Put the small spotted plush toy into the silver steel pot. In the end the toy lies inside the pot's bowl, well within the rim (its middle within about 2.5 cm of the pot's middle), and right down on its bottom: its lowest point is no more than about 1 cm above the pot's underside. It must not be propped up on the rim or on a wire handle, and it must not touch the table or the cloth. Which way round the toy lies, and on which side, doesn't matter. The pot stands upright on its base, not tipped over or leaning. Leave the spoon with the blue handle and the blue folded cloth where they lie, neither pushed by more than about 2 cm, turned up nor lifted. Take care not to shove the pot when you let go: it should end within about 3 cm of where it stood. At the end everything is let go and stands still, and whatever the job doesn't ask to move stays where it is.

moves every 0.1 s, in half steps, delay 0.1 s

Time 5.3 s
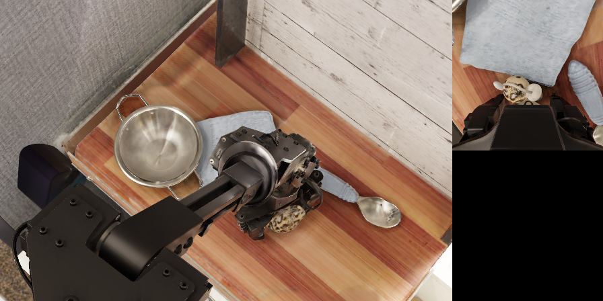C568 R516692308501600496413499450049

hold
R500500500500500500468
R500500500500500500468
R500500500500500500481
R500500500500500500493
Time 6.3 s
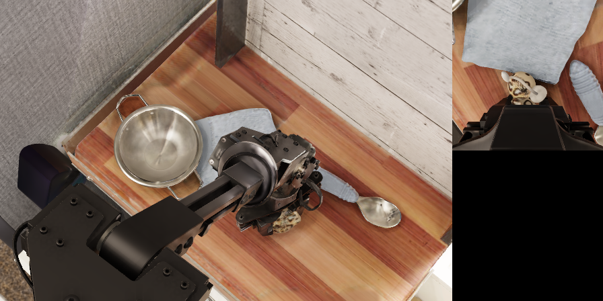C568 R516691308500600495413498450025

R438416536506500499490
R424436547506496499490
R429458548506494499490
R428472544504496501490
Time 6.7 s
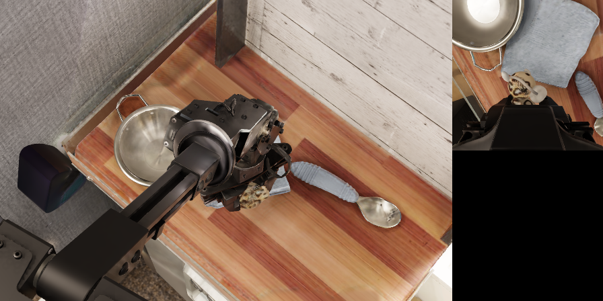C568 R505680312500600494413498451025

R451480531
R451490531
R447496532
R444498533
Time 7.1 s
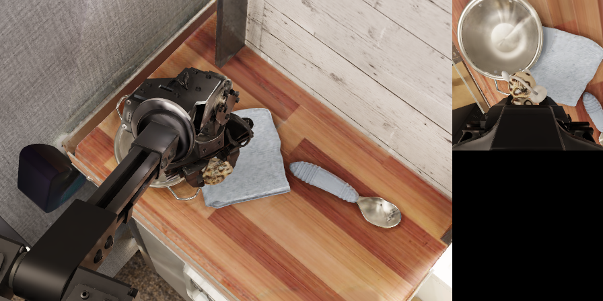C568 R496678318501600496413499451025

R451500529
R466500522
R471506516502498502490
R479508515
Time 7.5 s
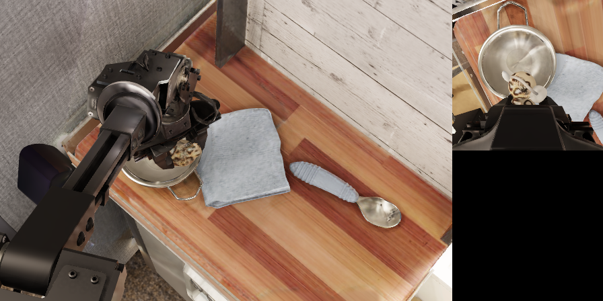C568 R489678322501600497414499450025

R480510510
R482510510
R482508510
R482508510
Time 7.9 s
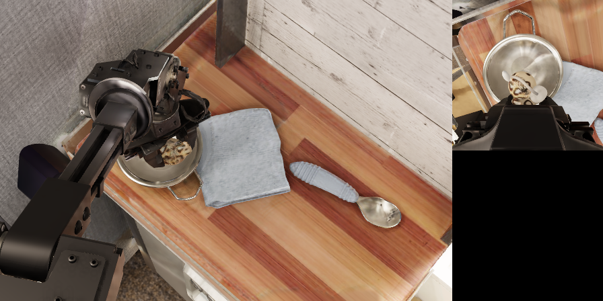C568 R487680323501600497414499449025

R482508510
R486508509502500502504
R490502508
R493498504502500502490
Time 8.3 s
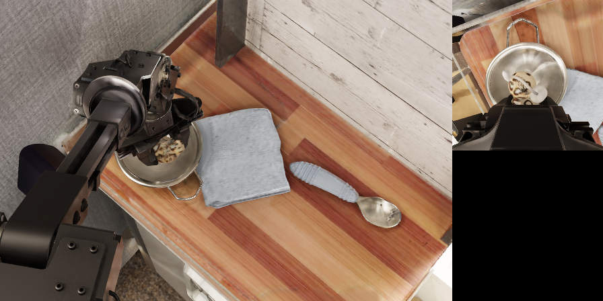C568 R485682324501600497414499449025

R493496504
R493498506500502502504
R495498505
R498498500500500500490
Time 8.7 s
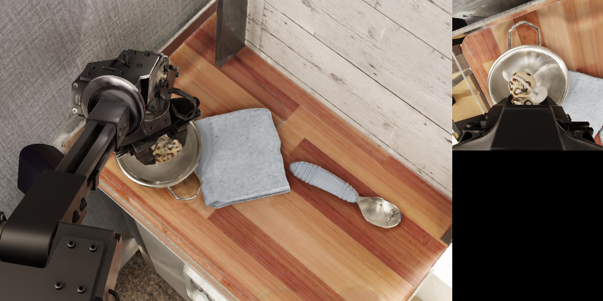C568 R484682324500600497414499450024

hold
R498498502500500500504
R500500500
hold
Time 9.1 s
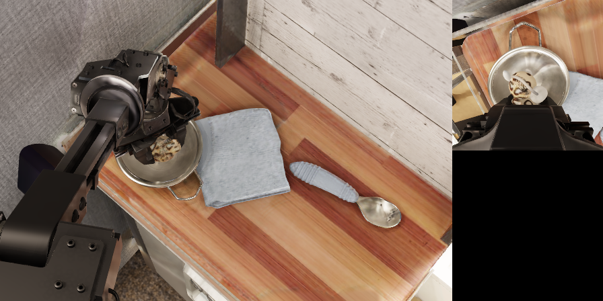C568 R484682325500600498414499450024

hold
R500514500
R502524500
R502530498
R502526498
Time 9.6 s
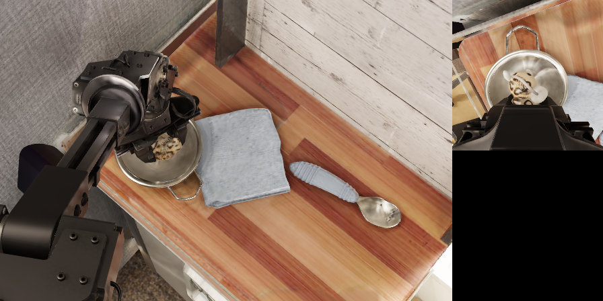C568 R484684326500600499414500449024

R501524494
R501522494
R501520494
R501520494
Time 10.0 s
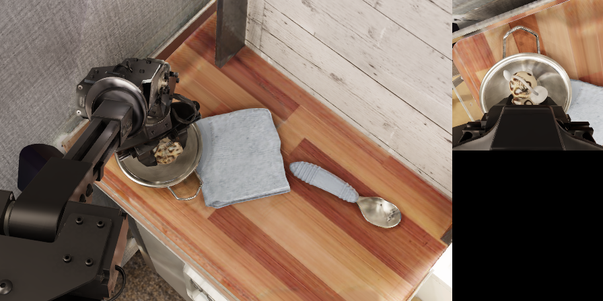C568 R484687326500600499414500450024

R501520494
R503514493
R503508495
R501506496
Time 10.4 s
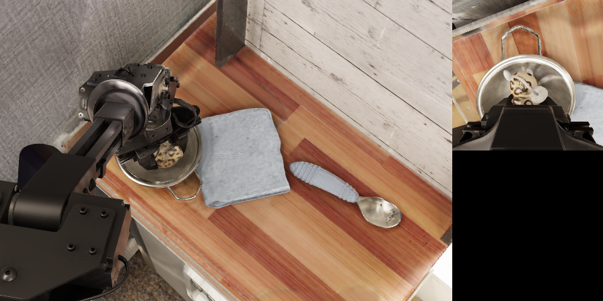C568 R484689326500600499414499450024

R501506496
R501504496
R503504495
R501502496
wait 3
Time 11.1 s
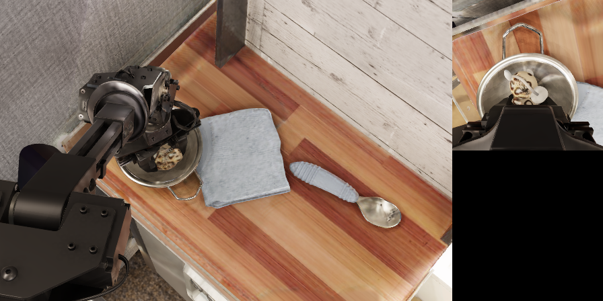C568 R484690325500600498414499450023

hold
R500494500502500502526
R500488500500500502526
R500468500500500500517
R502450502
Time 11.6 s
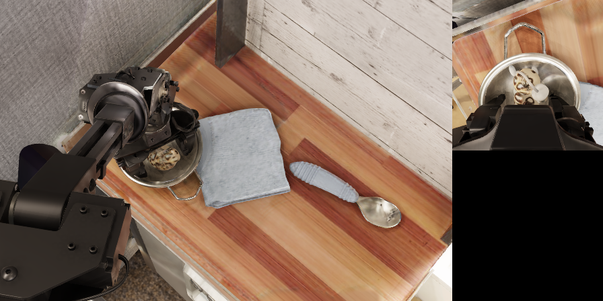C568 R483690325499600498413498450047

R502434502
R504426507
R504424507
R503428505
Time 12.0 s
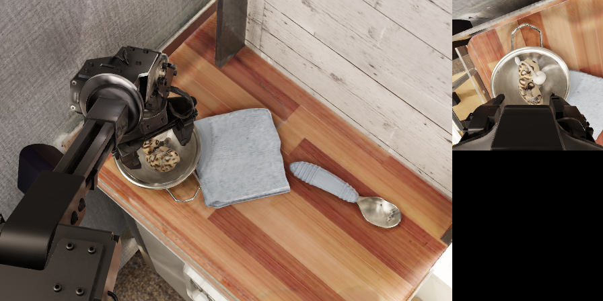C568 R483679324498600496413496450048

R503454503
R501478506
R502490502
R502490502
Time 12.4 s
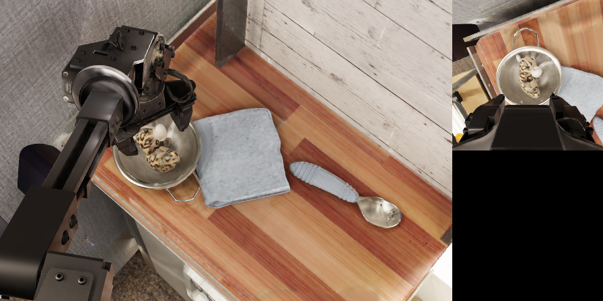C568 R483673325498600498413497450048

R502492502
R502492502
R502494500
R502496500
hold
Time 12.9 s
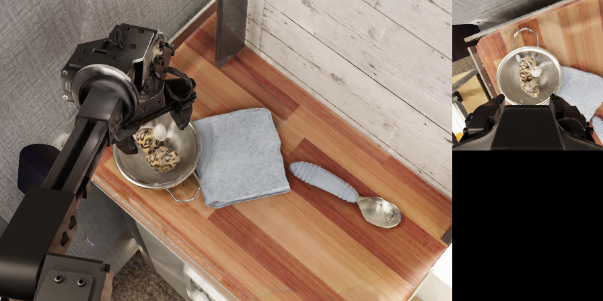C568 R483672325498600498413497450048

hold
hold
hold
hold
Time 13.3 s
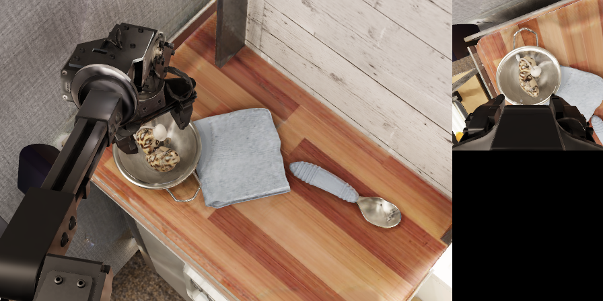C568 R483672325498600498413497450048

hold
hold
hold
hold
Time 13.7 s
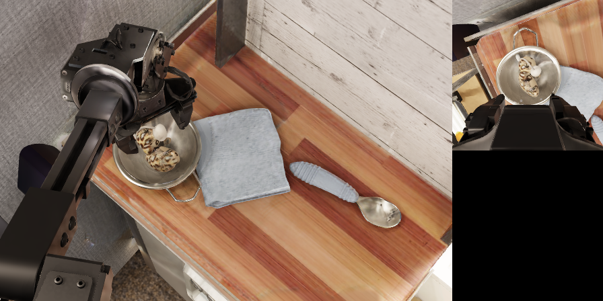C568 R483672325498600498413497450048

hold
hold
hold
hold
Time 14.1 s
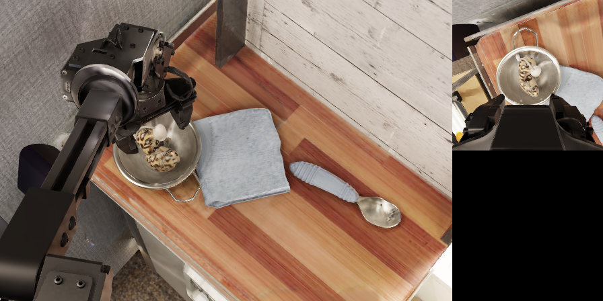C568 R483672325498600498413497450048

done
